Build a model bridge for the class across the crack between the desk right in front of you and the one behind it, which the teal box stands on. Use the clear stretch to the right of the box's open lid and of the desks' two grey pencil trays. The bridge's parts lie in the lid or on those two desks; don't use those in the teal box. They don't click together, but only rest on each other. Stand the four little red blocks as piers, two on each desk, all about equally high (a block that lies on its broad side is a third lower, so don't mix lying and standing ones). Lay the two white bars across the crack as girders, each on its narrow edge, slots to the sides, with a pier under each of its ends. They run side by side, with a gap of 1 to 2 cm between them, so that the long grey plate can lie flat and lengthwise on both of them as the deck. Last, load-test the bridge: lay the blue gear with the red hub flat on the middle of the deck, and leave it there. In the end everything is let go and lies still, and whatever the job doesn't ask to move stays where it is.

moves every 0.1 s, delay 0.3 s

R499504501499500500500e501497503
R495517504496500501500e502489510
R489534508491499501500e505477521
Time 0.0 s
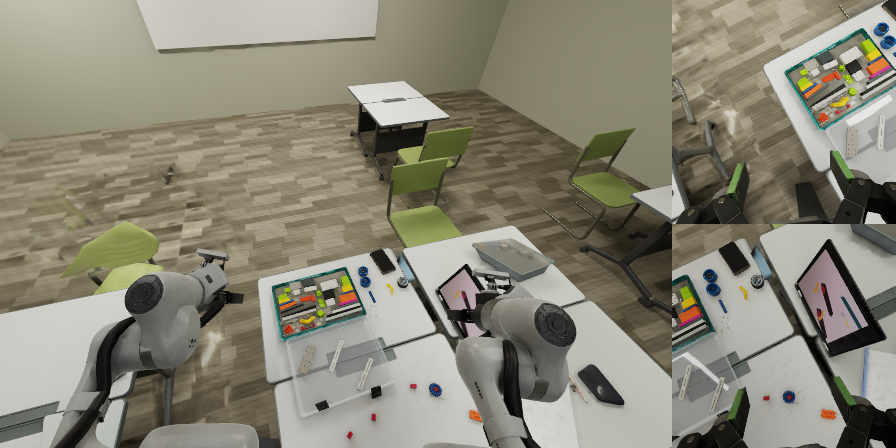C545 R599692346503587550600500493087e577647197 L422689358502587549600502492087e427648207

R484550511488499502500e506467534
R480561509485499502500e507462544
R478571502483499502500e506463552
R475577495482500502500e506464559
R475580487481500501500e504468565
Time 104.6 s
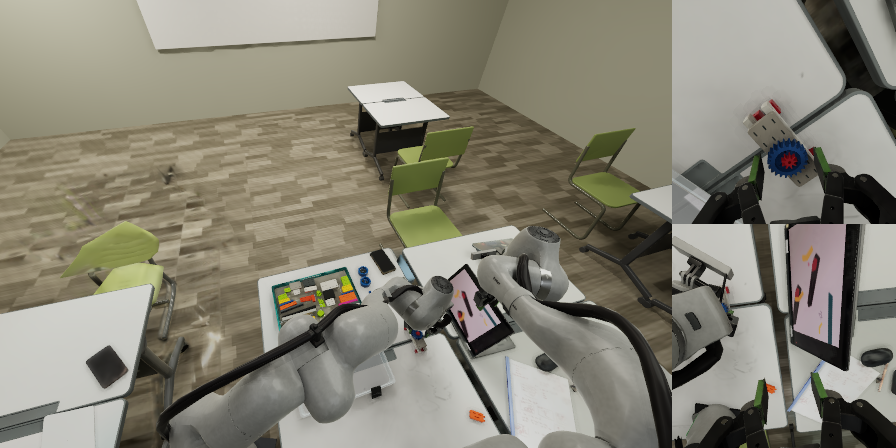C545 R627711363500600501596500527050e596622248 L586770367499600500597501476058e492663303

L498468500500500501516
L499492500500500501506
L500508501
L501502501
L500496500
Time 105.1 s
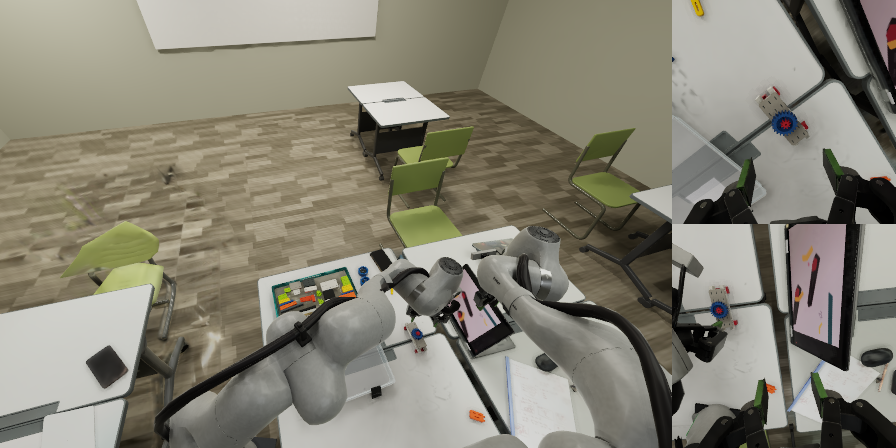C545 R627711363500600501596500527050e596622248 L585751367498600500597502476075e488656301

L499498499
hold
hold
hold
hold
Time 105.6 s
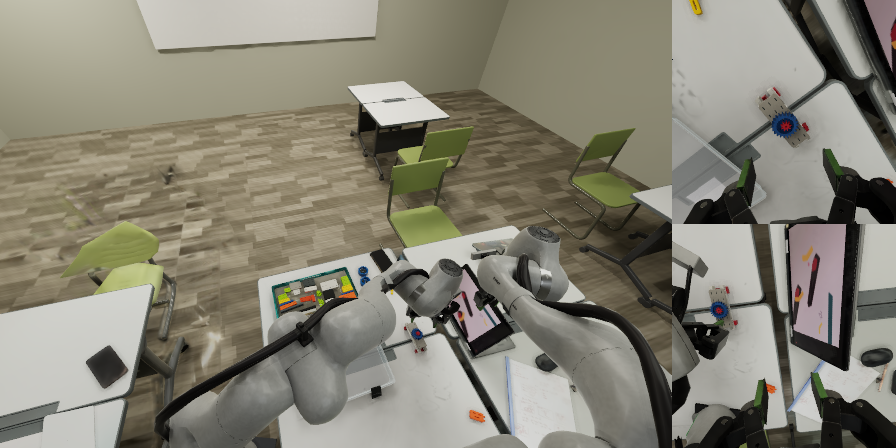C545 R627711363500600501596500527050e596622248 L586751367498600500597502476075e488657301

hold
hold
hold
hold
hold
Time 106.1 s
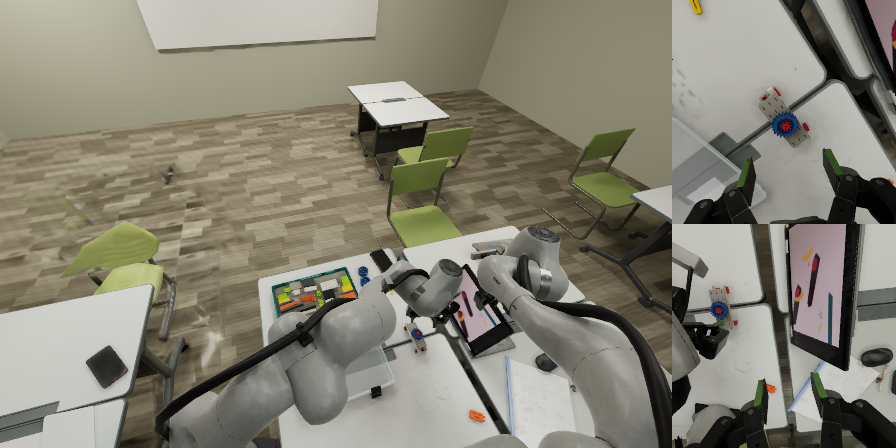C545 R627711363500600501596500527050e596622248 L586751367498600500597502476075e489657301

hold
hold
hold
hold
hold
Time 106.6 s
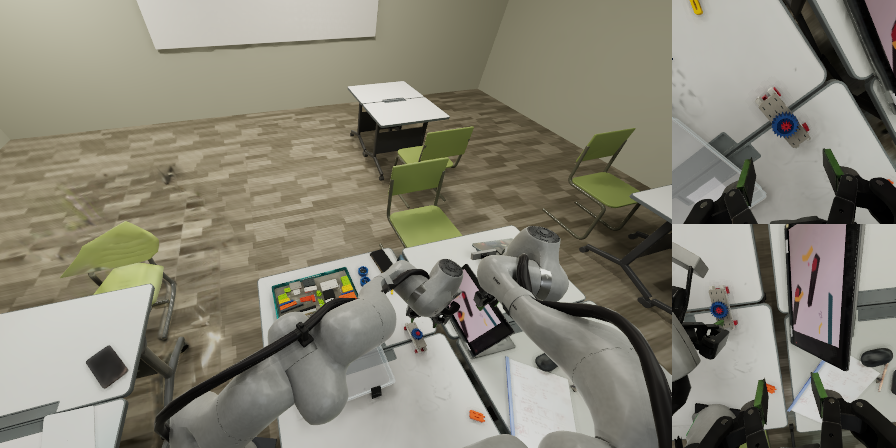C545 R627711363500600501596500527050e596622248 L586751367498600500597502476075e489657301

done
